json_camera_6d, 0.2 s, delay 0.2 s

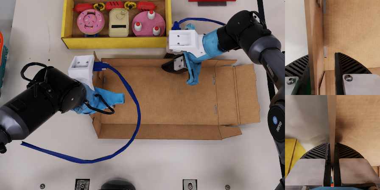R 70 -88 718, -61 21 76, -1 96 -28, 2. L -113 27 657, 13 14 98, 99 -4 -13, 27. Camera 834, -1 -27 -96
{"right": {"position": [0.070, -0.088, 0.718], "rotation": [0.790, 0.180, 0.586, -0.014, 0.961, -0.277], "gripper": 0.002}, "left": {"position": [-0.113, 0.027, 0.657], "rotation": [-0.025, -0.989, 0.143, 0.991, -0.044, -0.127], "gripper": 0.027}}

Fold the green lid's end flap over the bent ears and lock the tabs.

{"right": {"position": [0.060, -0.087, 0.717], "rotation": [0.788, 0.181, 0.589, -0.003, 0.957, -0.291], "gripper": 0.000}, "left": {"position": [-0.113, 0.035, 0.654], "rotation": [0.004, -0.990, 0.144, 0.996, -0.010, -0.094], "gripper": 0.067}}
